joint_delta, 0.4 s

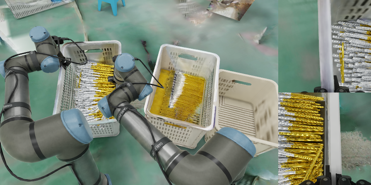R joints -40 -112 -79 -59 83 36, 597 171 285, 34 18 -92, 23 -97 -10, 9. L joints -57 -108 -81 -69 85 18, 654 510 274, 25 2 -97, 24 -97 4, 9. Camera -2 -7 1143, 54 6 -84, 16 -99 3

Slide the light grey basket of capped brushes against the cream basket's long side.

R491510488499494518492 L479481524490496504491
